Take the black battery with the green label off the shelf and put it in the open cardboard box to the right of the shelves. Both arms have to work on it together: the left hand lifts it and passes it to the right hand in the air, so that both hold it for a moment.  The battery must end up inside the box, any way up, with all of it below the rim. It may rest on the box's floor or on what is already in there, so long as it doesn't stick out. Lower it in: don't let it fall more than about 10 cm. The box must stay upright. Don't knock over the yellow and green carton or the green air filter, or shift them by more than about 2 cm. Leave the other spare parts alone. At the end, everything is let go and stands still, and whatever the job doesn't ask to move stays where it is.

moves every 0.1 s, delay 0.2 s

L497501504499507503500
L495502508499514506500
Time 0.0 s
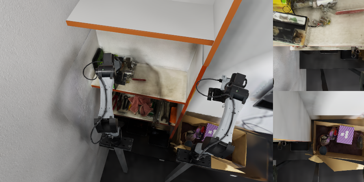C558 R613716378511588546598499479098 L470716409508588546598501480098

L490504516498527512500
L487505521497537517500
L486505523496545520500
L487507521496550521500
L487509519496552522500
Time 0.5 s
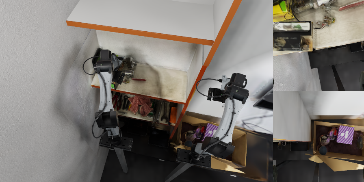C558 R613716378511588546598499479098 L466717416508591542590512458098

L487510516496552522500
L488512516496552522500
L486513517496552523500
L485516516495552524500
L483518515495551524500
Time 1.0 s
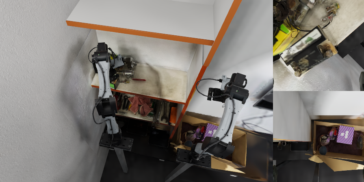C558 R613716378511588546598499479098 L461722426506594533546527415098

L485518512494547522500
L486517510493542520500
L489513507494533516500
L492510503494526512500
L496506500496517507500
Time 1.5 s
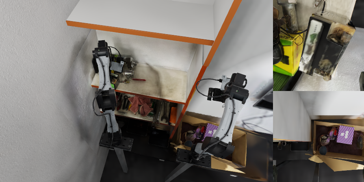C558 R613716378511588546598499479098 L457729432498596527486526405098

L498503498497511504500
L499502497497506502500
L500502497497504501500
L501502497497502500500
L501502497497502500500
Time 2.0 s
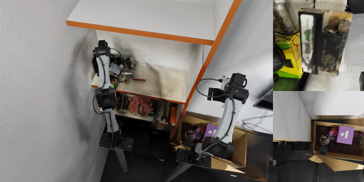C558 R613716378511588546598499479098 L455730433495597525468522408098

L501503497
L501503497
L501501497
L500500499
hold
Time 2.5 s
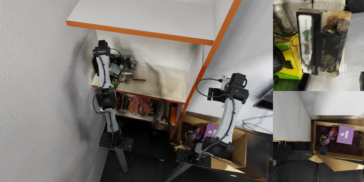C558 R613716378511588546598499479098 L455731433495597524466521408098

hold
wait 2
L499511502497500499500
L497522504494500499500
L496532506491500499500
L495537506489500498500
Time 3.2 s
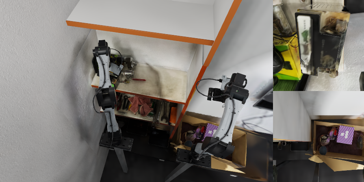C558 R613716378511588546598499479098 L455731433495597522466519408098

L495537504489500498500
L495533503490499499500
L496525500492499499500
L497520499493499499500
L497518498494499499500
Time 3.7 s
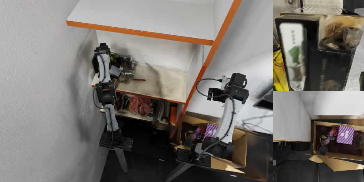C558 R613716378511588546598499479098 L454744436497600509466507406098

L498517497494499499500
L498516497495499499500
L498515497495499499500
L498513497495499499500
L498513497496499499500
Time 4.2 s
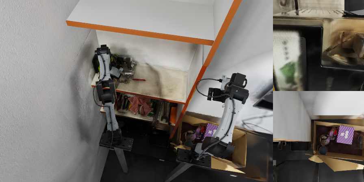C558 R613716378511588546598499479098 L454750436498600503466502406098

L498513497496499499500
L498510497496499499500
L497509498497499499500
L497508498
L498505497498499500460
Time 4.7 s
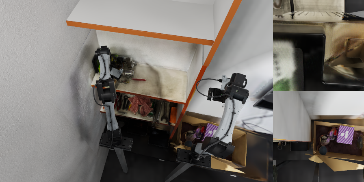C558 R613716378511588546598499479098 L454753436498600500466499406098

L498503497498499500460
L498503497499500500460
L499503500500499499460
L499503500500499499460
L499503500500499499460
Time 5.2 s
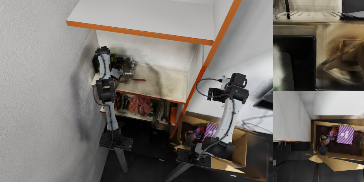C558 R613716378511588546598499479098 L454754435498600498466497406072

L499503500
L499503500
L499503500
L499503500
L499503500
L499503500
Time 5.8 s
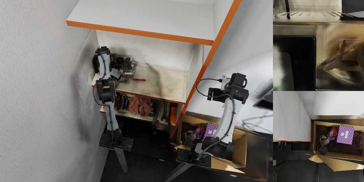C558 R613716378511588546598499479098 L454754435498600498466497406072

L499503500
L499503500
L499503500
L499503500
L499503500
L499503500
L499503500
R496504499500501503500 L499495499
R493508498499503506500 L499488498
R485516495498506513500 L499472497505500500490
R479520494498509518500 L499457495510499501490
R471523491497512524500 L505441486515498497490
R467523490497515527500 L511425478520497494490
R464523489496516529500 L529424459518496489490
R462524489494517530500 L547425442516496484490
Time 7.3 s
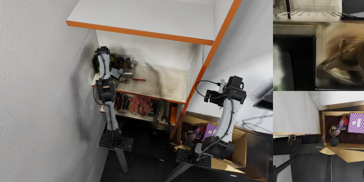C558 R608724375500592539594513469098 L453753435500600498467498406072

R461522490493518530500 L563436431510495480490
R461521490491518529500 L572449429505496476490
R461519489490518529500 L576462433501495475490
R462518489489519528500 L575471437498493474490
R462517488487519528500 L574477440495491476490
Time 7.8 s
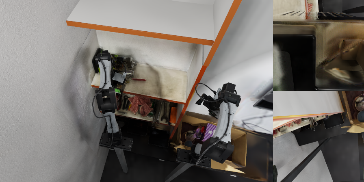C558 R597736371476592530576537447098 L467743415514599500472504404072

R463516488486519527500 L574479442493490477490
R464514488484519526500 L576483445496489476490
R464513487483518526500 L578487447499488473490
R465512487482518525500 L578491450501487471490
R466511487481518525500 L579492455502487469490
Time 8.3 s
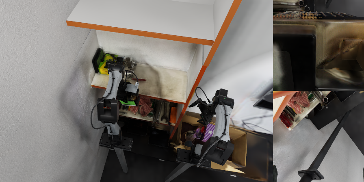C558 R585745366455587521549543424098 L490748393528595487479493403072

R467509487479518524500 L581495462502487469490
R468508487478518523500 L584496470503488469490
R468507487477518523500 L587495475504490472490
R469507487476517522500 L591492479505492473490
R472505489477516520500 L589486487507493474490
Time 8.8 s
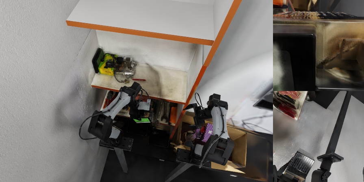C558 R576751362437577512520531407098 L511764370538591486487490401072

R475503490478514519500 L586481493508492474490
R480501492480512516500 L580476501508492474490
R482501492482510514500 L576472506508493474490
R486499493486508512500 L569465509508495473490
R488499493489506510500 L565459511508497472490
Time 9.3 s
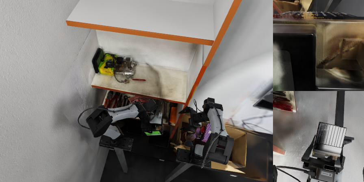C558 R568755360425566506500510400098 L528778356537592486490489401072

R491497494492504507500 L559454512508498472490
R492497495494502506500 L554451513508500472490
R493497495495501505500 L551450512508501473490
R494497494495501505500 L549451512508502473490
R494497494495501504500 L548451511507502474490
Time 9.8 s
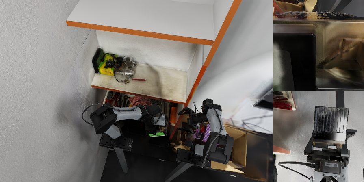C558 R566756359422562506494502400098 L532782356538592490495491401072

R494498493495500504500 L548451511507502473490
R495498494496500504500 L547451511507502474490
R496499494496500503500 L545453511507502475490
R498499496497500502500 L541457510506502477490
R499499497 L534466510506502481490
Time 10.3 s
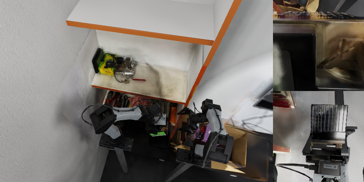C558 R565755359420560505493500400098 L535779356542590491495492400072

L525478508505501486490
L516488507504501491490
L510494505503500494490
L508495505502500496490
L507496504502500496490
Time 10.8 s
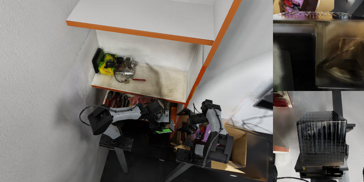C558 R565755358419559504493497400098 L542771358555583493493496400072

L506497504502500497490
L504498502
L502500502
hold
hold
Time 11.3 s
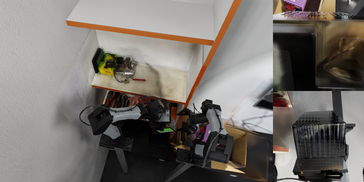C558 R565755358419559504493497400098 L544770359557582494493498400072

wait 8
R491506504
R482513508
R475518508
R476518510
R482512512502505501500
R485509512502505501500
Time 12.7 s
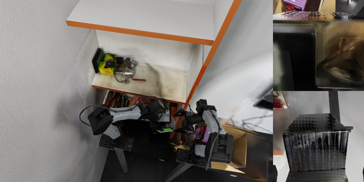C558 R559760357420559499497495400098 L544770359557582494492498400072

R487508510502505501500
R487507507502503501500
R489506507502503501500
R491505507502503500500
R493504506502503500500
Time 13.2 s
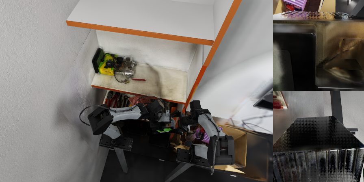C558 R553764358419559501496495400098 L544770359557582494492498400072

R494504505502503500500 L502499501
R494505504503502500500 L502499501
R495505504502502499500 L502499501
R496503504502502499500 L502499501
R498502505503502499500 L502499502
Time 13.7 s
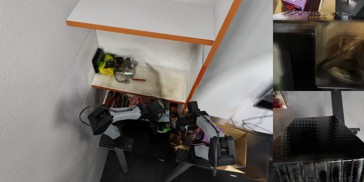C558 R550766358419558501495494400098 L544770359557582494492498400072

R499502504503502499460 L502499502
R500502503502502499460 L502499502
R500501503502501499460 L502499501
R500501502502501499460 L502498501
R500501502502501499460 L502499501
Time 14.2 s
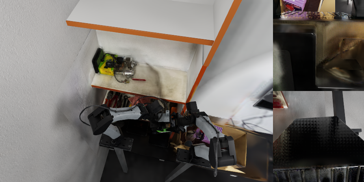C558 R549766359419558502494495400072 L544770358557582494492498400072

R500501502502501499460 L502498502
R500501502 L502498502
R500501503 L502498502
R500501502 L502498501
R500500502 L503498501
